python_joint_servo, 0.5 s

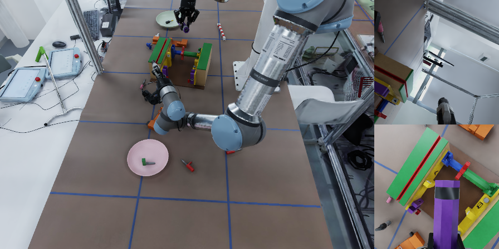R joints 36 -35 111 -118 108 131, 438 -24 321, 14 9 -99, -90 -41 -17, 31. L joints -45 -118 -60 -222 -101 -147, 566 225 247, 38 -92 -5, 44 14 89, 11. Camera 377 1112 1026, 3 -58 -82, -100 -4 0
right.servo_j([0.624, -0.615, 1.935, -2.059, 1.889, 2.278])
right.gripper.move(0.031)
left.servo_j([-0.790, -2.057, -1.048, -3.878, -1.757, -2.557])
left.gripper.move(0.011)

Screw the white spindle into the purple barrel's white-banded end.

right.servo_j([0.649, -0.551, 1.825, -2.004, 1.893, 2.274])
right.gripper.move(0.000)
left.servo_j([-0.790, -2.057, -1.051, -3.874, -1.757, -2.917])
left.gripper.move(0.000)
